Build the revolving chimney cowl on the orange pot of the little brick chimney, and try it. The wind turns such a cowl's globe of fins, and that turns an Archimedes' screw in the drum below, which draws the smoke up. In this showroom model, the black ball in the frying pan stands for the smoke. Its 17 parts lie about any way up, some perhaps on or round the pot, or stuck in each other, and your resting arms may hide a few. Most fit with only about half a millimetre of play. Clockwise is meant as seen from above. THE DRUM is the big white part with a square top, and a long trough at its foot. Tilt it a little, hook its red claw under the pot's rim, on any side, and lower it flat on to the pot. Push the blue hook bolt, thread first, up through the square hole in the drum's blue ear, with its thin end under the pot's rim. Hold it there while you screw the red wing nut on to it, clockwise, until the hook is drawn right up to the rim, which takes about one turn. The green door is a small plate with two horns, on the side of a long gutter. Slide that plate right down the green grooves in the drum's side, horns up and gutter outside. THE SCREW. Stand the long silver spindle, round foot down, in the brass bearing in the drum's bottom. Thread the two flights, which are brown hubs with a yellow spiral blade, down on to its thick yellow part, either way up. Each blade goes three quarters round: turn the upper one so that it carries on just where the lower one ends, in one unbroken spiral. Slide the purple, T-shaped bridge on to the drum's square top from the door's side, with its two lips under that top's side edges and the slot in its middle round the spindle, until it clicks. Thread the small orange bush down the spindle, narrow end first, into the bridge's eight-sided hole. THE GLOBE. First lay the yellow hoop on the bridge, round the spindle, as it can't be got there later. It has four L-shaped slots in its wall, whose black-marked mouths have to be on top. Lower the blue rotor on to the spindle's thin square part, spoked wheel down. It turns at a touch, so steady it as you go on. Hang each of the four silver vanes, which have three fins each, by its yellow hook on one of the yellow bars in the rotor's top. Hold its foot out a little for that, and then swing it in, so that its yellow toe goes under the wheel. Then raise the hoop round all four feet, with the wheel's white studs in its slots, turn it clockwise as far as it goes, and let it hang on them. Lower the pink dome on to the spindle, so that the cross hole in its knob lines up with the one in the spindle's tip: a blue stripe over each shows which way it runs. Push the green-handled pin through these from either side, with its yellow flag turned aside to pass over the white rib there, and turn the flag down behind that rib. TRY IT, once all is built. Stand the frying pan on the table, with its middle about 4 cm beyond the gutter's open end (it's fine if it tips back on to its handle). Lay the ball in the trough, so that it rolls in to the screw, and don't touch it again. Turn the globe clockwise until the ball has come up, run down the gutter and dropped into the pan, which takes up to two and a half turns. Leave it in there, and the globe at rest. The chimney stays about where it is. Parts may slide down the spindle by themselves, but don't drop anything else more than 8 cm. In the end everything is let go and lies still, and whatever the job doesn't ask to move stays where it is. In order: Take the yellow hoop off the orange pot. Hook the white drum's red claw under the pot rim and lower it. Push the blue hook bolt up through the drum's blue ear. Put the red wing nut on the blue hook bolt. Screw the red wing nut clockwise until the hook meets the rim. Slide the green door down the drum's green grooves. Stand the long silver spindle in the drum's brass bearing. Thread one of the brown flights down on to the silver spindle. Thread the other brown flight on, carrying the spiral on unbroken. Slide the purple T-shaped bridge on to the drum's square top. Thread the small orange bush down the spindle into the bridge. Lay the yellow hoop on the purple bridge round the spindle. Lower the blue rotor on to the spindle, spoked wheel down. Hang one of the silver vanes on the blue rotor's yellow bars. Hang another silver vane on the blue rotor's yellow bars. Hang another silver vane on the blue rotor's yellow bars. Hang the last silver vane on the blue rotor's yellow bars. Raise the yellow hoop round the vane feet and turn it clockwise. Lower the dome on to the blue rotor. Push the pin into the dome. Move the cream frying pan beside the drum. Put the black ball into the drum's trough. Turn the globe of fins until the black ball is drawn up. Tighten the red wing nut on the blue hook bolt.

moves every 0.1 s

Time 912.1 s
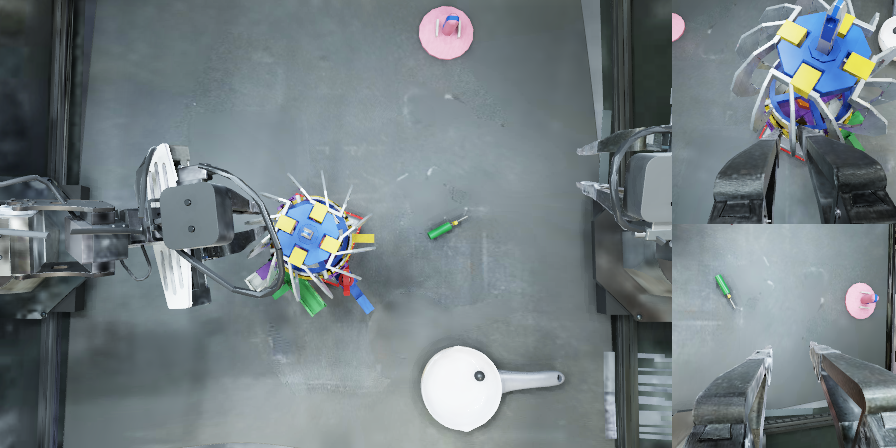C586 R563626276448583520494474596027 L483631262572568512517499401009

R444519498498500518500 L501498501
R442519496498501519500 L501498501
R444519490497500520500 L502497501
R447519487496499521500 L502497501
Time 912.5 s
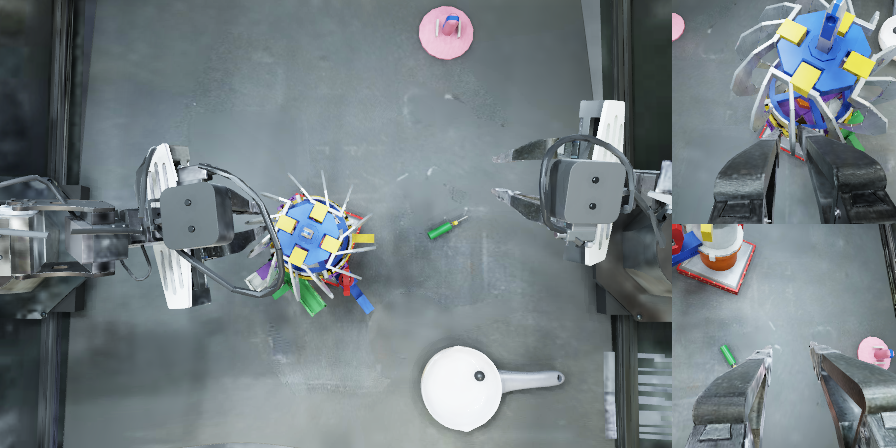C586 R542632274430569518501476597027 L483631262572568512517499401009

R454517483495499522500 L502497501
R460515481494499522500 L502497501
R468511478493498521500 L502497501501500499500
R473509477493497520500 L502497501
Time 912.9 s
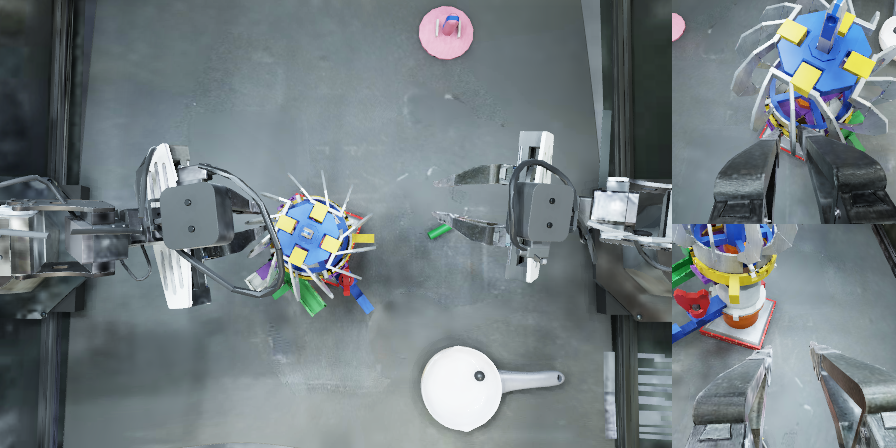C586 R528637268414550512505485599027 L482631262572568512517499401009

R481507478492497518500 L501498501
R486505478493496516500 L502497500
R492503480494497514500 L502497501
R496501481495497512500 L502497501
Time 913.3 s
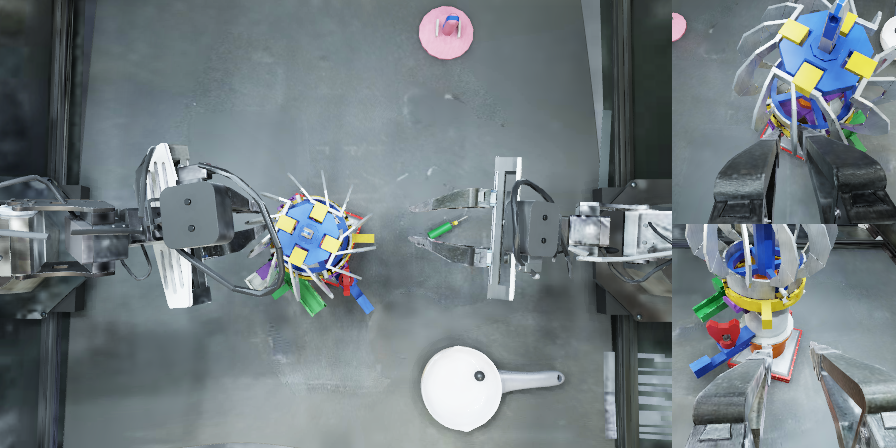C586 R523639261407535506504494600027 L482631263572568512517499402009

R499501485495498510500 L501498500
R500501487495498509500 L502497500
R502501492497498506500 L502498500
R503500495499499503500 L502498500
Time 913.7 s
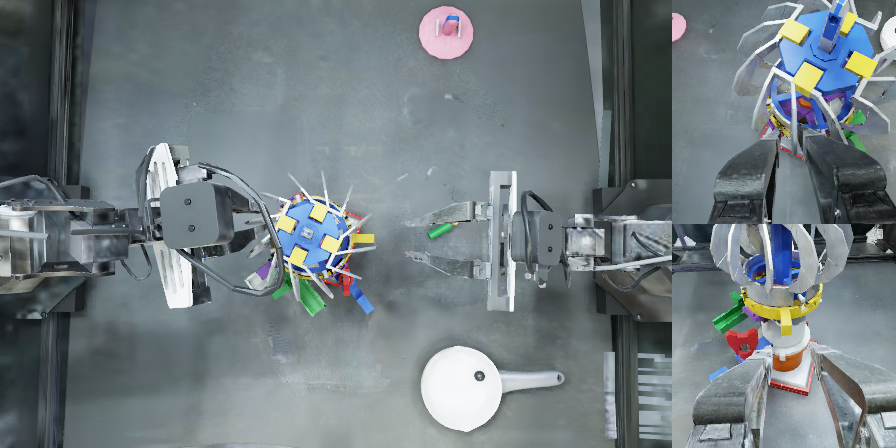C586 R522640257403525502502500600027 L482631263572568512517499402009

R504501498 L502497501
R503500498 L502497500
R503500498 L502498500
R503499499 L502498500
R503500498 L501498500
R503500498 L502498500
R503501499 L502497500
R503501498 L502498500
R503500499 L502498500
R503500498 L502497500
R503500499 L502498500
R503499499 L502498500
R503500499 L502498500
R503501499 L502498500
R503500499 L501498499
R503501499 L501497500
R503500498 L502498499
R503501499 L501497500
R503500499 L502497499
R503500499 L502497500
R503500499 L502497500
R503500499 L502498500
R503500499 L501497499
R496502500 L502498500
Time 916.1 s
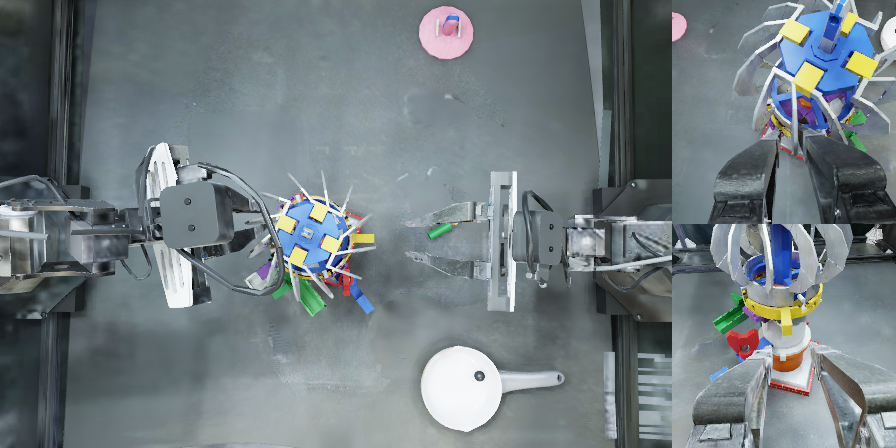C586 R522640257403525502503500600027 L482631263572568512518499402009

R489503501501498500500 L502498499
R484502501 L501498500
R482501503501498501500 L502498499
R483499502 L502498500
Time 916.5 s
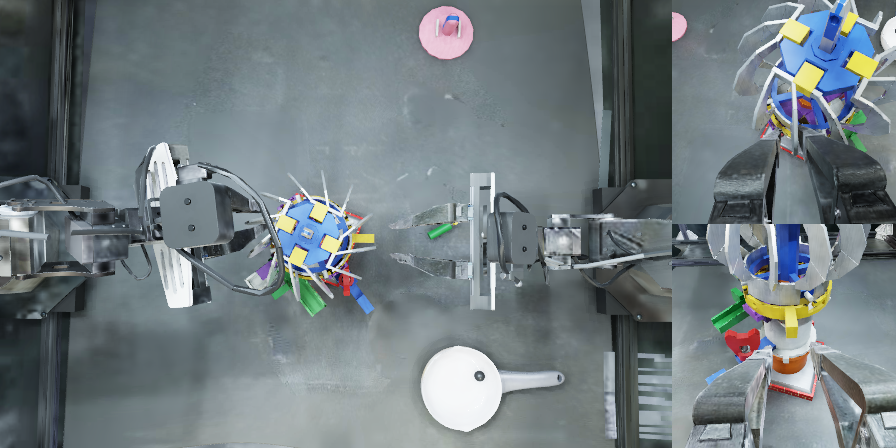C586 R517643257404527500500499600027 L482631263572568513518500402009

R484498501 L502497500
R486496500 L501498499
R491495500 L502498500
R492494499 L501498500
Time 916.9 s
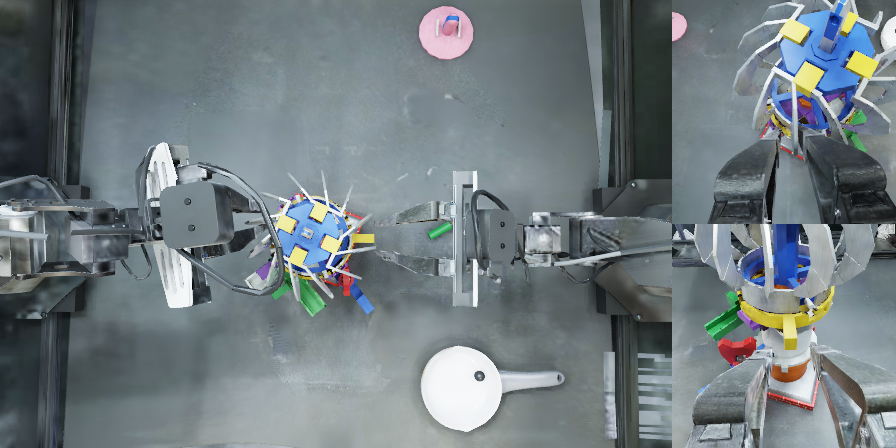C586 R513644257404527500500500600027 L482631263572568513518500402009

R492494499 L502497499
R491494499 L501498500
R491495499 L501498500
R491495499 L501497500
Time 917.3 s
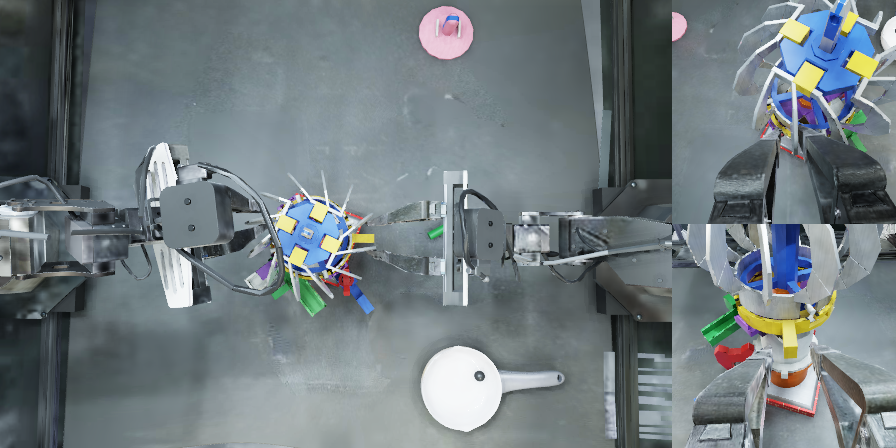C586 R510645257404528500500500600027 L482631263572568513518500402009

R494494499 L502497499
R497493498 L501498500
R498492498500499503473 L502498499
R499492498500499502473 L502498500
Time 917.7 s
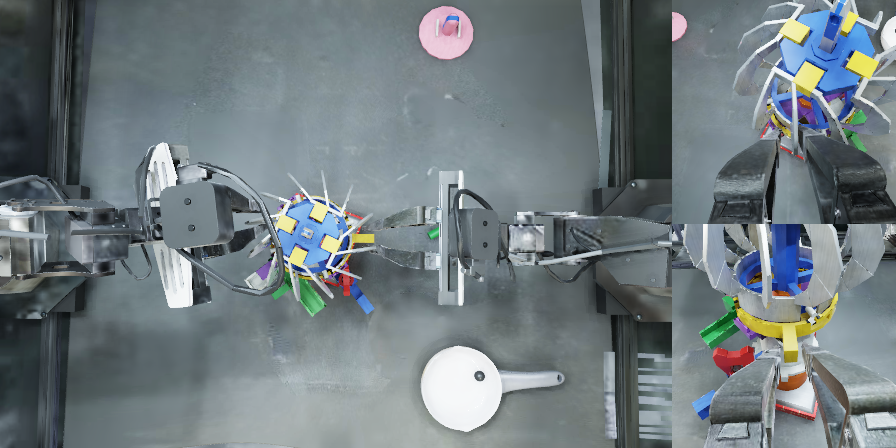C586 R509645257404527500500500600012 L482631263572568513518500402009

R499493498501499502486 L502497500
R499493499501499502492 L502498500
R500494499500499502492 L502497500
R499493499500499502492 L502498500
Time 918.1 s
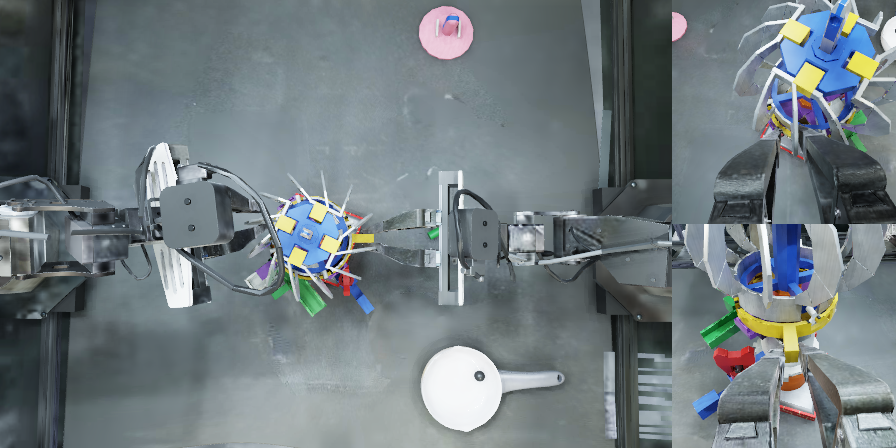C586 R509645257404527500500500600009 L482631263572568513518500402009

R499492499 L502497500
R499492498 L501498499
R499493499 L502497500
R499493499 L502497500
R499493499 L501498500
R499493499 L502497500
R499493499 L502498499
R499493499 L502497500
R499493499 L502497500
R499492499 L501498500
R499493499 L502497500
R500494499 L502497500
R500493499 L502497499
R499494498 L501498500
R499493498 L502497500
R499493498 L502498500
R499493499 L502497500
R499494499 L501498499
R499494498 L502497500
R499493498 L502497500
R499493499 L502497500
R499494499 L502498499
R499493499 L501498500
R500494499 L502497500
R499493499 L502497500
R500492497501502502492 L502498500
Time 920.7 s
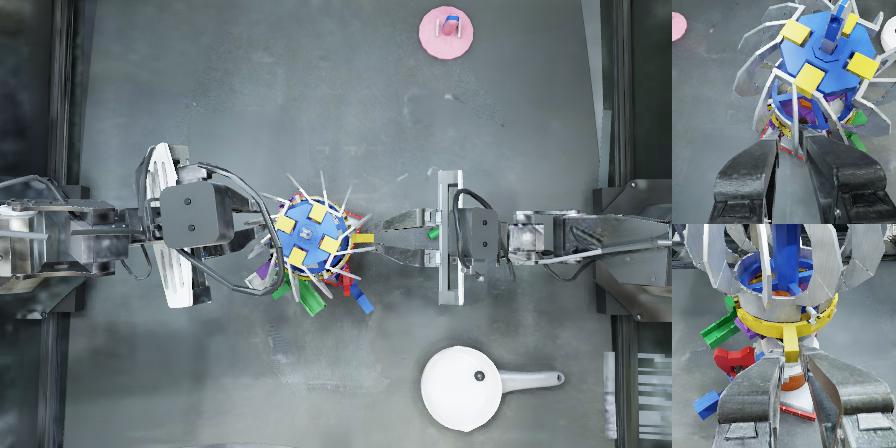C586 R509645257404527500500500600010 L482631263572568513518500402009

R501494497500505502492 L502497499
R501492495500507502492 L501498500
R501493496499507502492 L501498500
R501492497499505502492 L502498500
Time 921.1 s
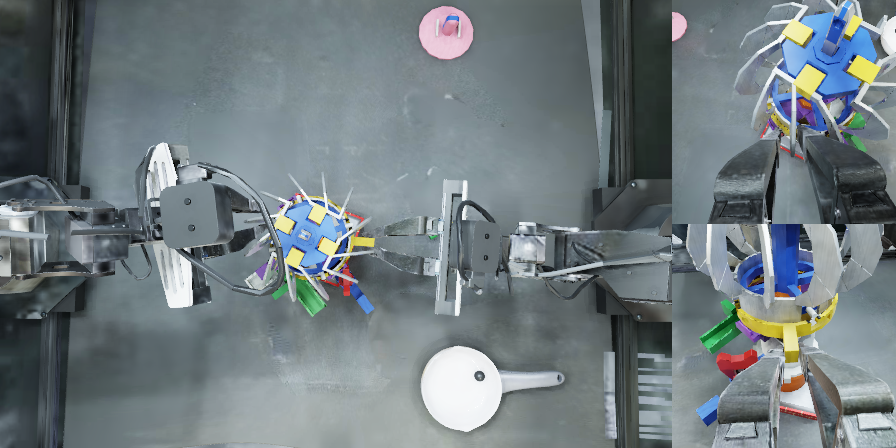C586 R510644256404527507507499600010 L482631263572568513518500402009

R500491498 L502497500
R500490500 L502498500
R500491500 L501498500
R500491499 L502498500
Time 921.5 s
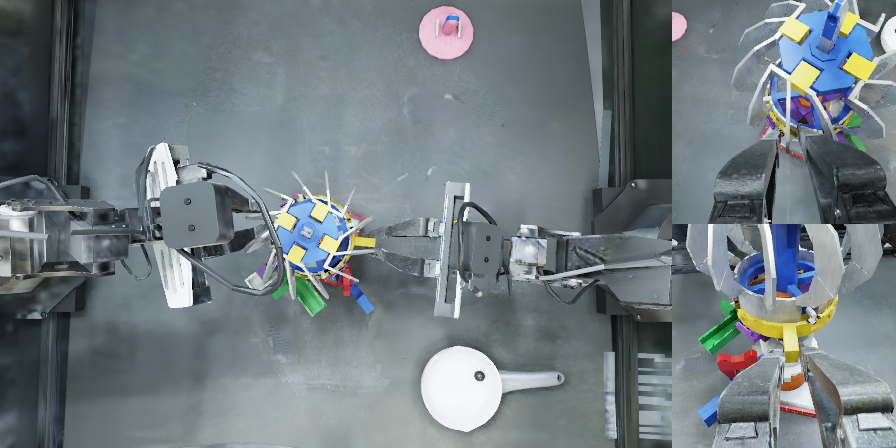C586 R510644256404527509509500600010 L482631263572568512518499402009

R499492499 L502497500
R499491499 L502498499
R499491499 L502498500
R499491499 L501498500
R499491499 L501498500
R499491499 L501498500
R499491499 L502497500
R499491499 L502498499
R499491499 L502498500
R499491499 L502498500
R499491499 L502497500
R499492499 L502497499
R499491499 L502498500
R499491498 L502497500
R499491499 L502498500
R499491498 L502497500
R499491499 L502498500
R499491499 L502498500
R499492499 L502497500
R499492499 L502497500
R499491499 L502498500
R499491499 L502497500
R499492498500501502492 L502497500
R499491497500502502492 L502498500
R499492496500503502492 L502498500
R499491497500504503492 L501498500
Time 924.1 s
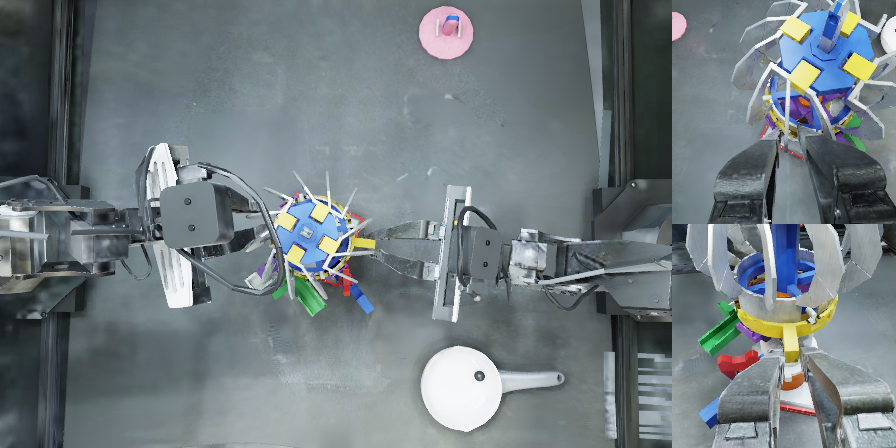C586 R510644256405527511512500599010 L482631263572568512518499402009

R499491497500503503492 L502497500
R498492499500502503492 L501498500
R498492499 L502497500
R498491499 L502498500
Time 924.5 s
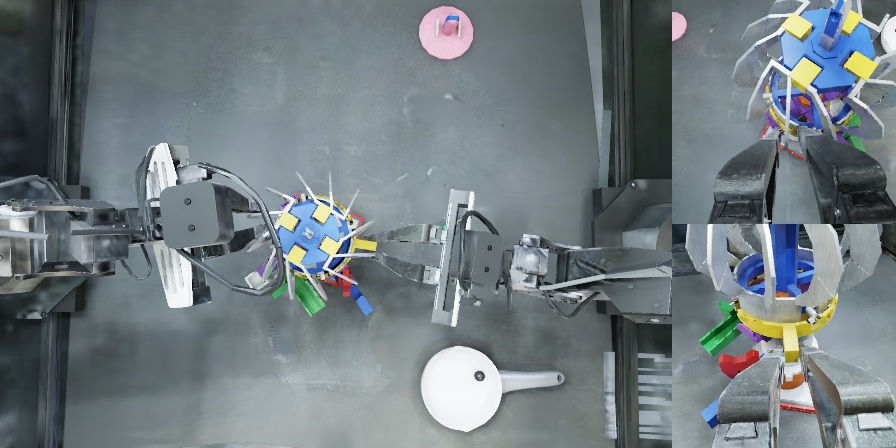C586 R510644255405527514514500599010 L482631263572568512518500402009

R498492499 L502498500
R497491500 L502497500
R497491499 L502497500
R497492500 L502497500
R497492500 L501498500
R497492499 L502498500
R497492500 L502497500
R498493499 L501498500
R498492500 L502498500
R497492499 L501498500
R498491499 L502497500
R497492499 L502498500
R497492500 L502497500
R498492500 L502497500
R498492500 L502498499
R497492500 L502497499
R497492500 L502498500
R498492500 L502497500
R497492500 L502497500
R498493499 L502497500
R498491500 L502498499
R497493499500502502492 L501498500
R496495497500505502492 L502497500
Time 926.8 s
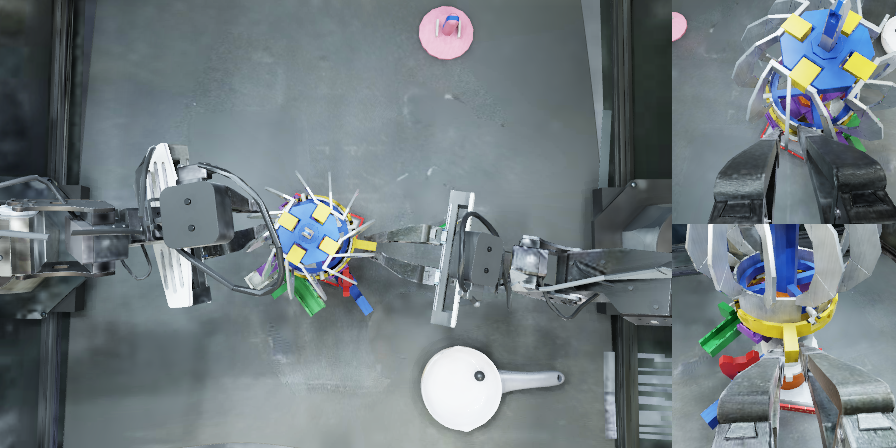C586 R510644255405527515516500599010 L482631263572568513518500402009

R498493497500504502492 L502497500
R499491498500502502492 L502497500
R499491499 L502497500
R499491500 L502497499
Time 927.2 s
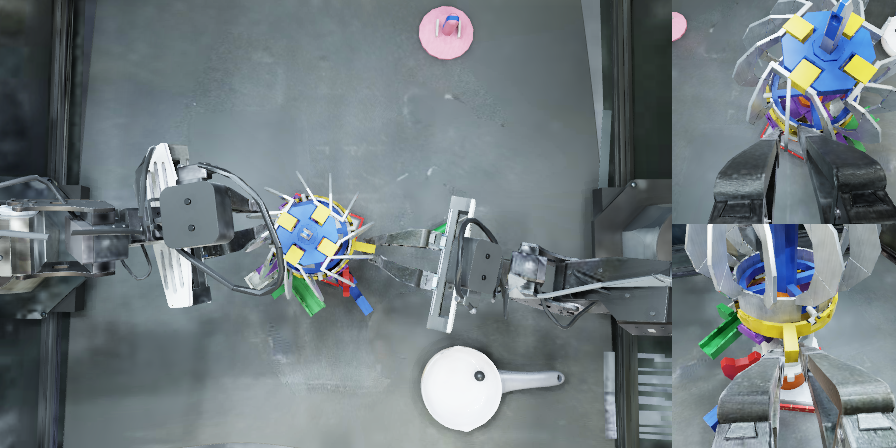C586 R510644255406528518519501598010 L482631263572568512518499402009

R499491500 L502498500
R499492499 L502498500
R499491499 L502497500
R499491499 L502497500
R499491499 L501498499
R499491499 L502498500
R499491499 L502498500
R499491500 L502498500
R499491499 L502497499
R499491499 L502497500
R499491499 L502497499
R499491499 L501497500
R499491499 L502497500
R499491499 L502498500
R499491500 L502497500
R499491498 L502497500
R499491500 L501498500
R499491499 L502497500
R499491499 L502498500
R499491499 L502497500
R499491499 L502498500
R499492499 L502497499
R499491499 L502497500
R498490499500500503492 L502497499500500499500
R498487499500501504492 L502498500
R498486499501502504492 L502498499
R498486499501502504492 L502497500
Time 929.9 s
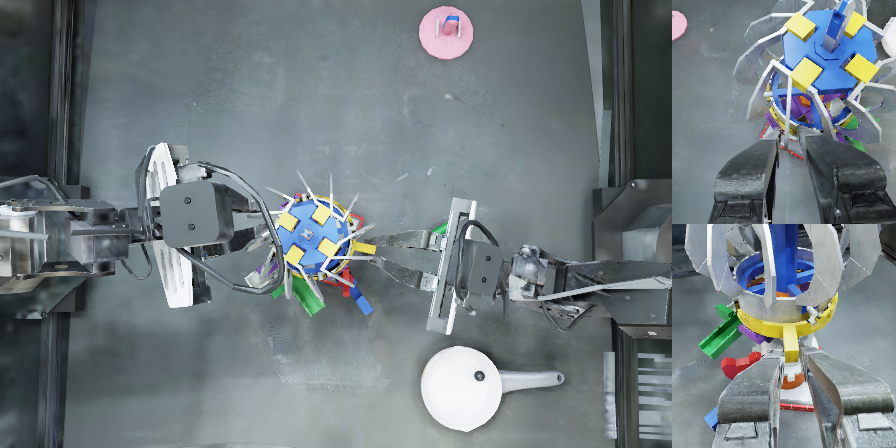C586 R510644254406528519520500598010 L482631263572568513518499402009

R498484499500501504492 L502497500
R497484499500500503492 L502497500
R498482499500500503492 L501498500
R498481499500500503492 L502497500
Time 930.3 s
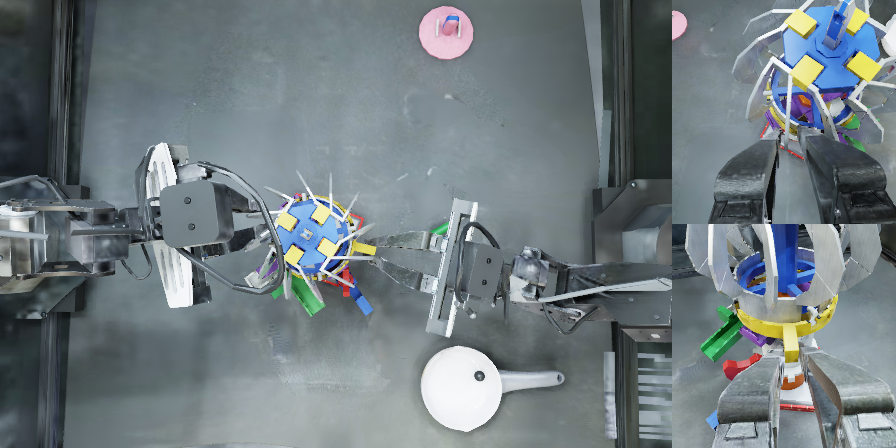C586 R510643254406528520521500598010 L482631263572568513518499402009

R498483499500500504492 L502497499
R498485499500500504492 L502497500
R498488499500500503492 L502497500
R498487500500500504492 L502498500
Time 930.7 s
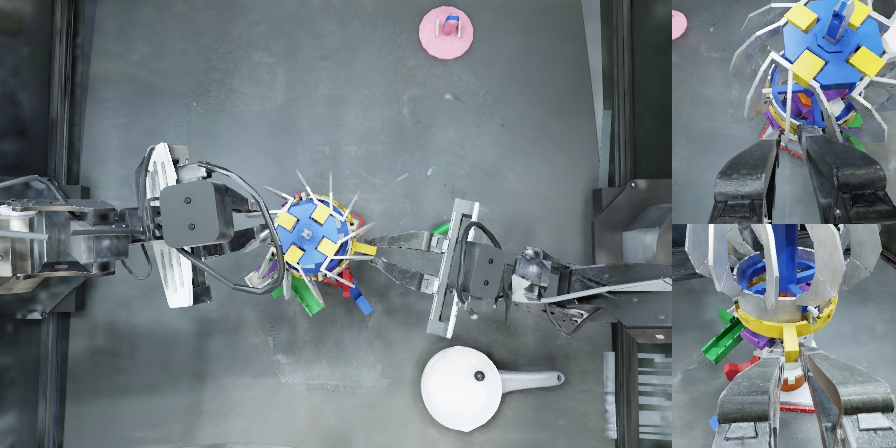C586 R510642254406528520521500598010 L482631263572568513518499402009

R498488499500500503492 L502497500
R498488499500500503492 L502497500
R498487499500499504492 L502498499
R498487500500499504492 L502497500
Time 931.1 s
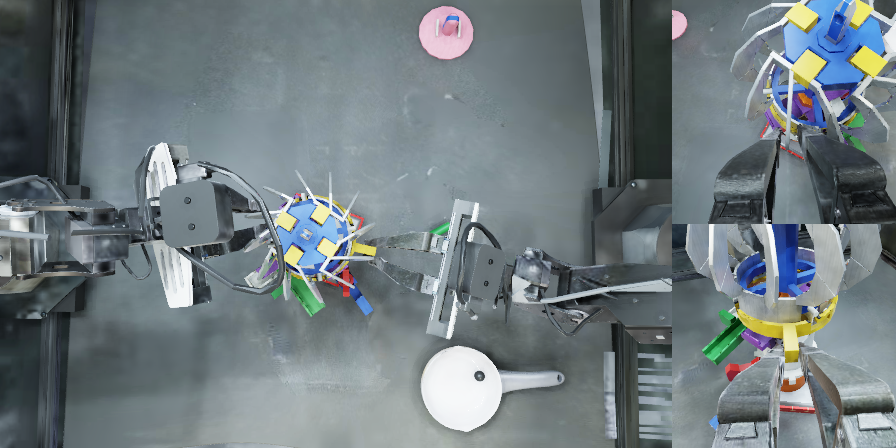C586 R510642254406528520521501598010 L482631263572568513518499402009

R498488500500500504492 L502498500
R499488500501500503492 L502497500
R499489501501500503492 L502498500
R498489500500500503492 L501498500
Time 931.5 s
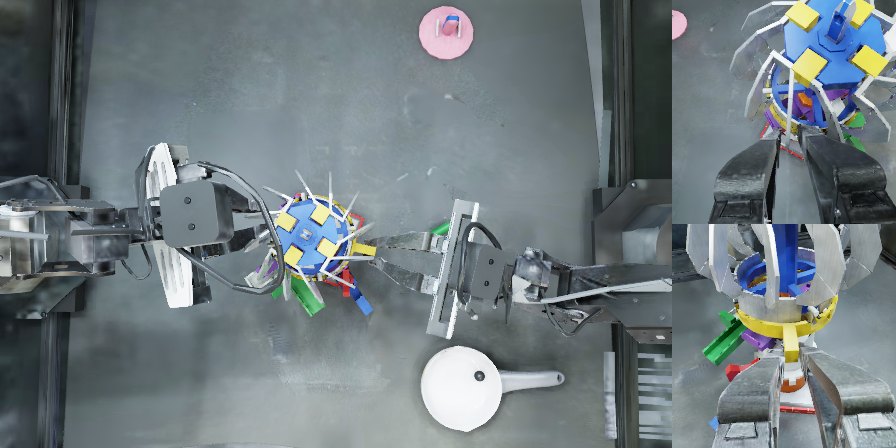C586 R510642254406528520521501598010 L482631263572568513518499402009

R498488500500500503492 L502498499
R498489500501500503492 L502497500
R498489499501499503492 L502497500
R498489500500500503492 L502497500
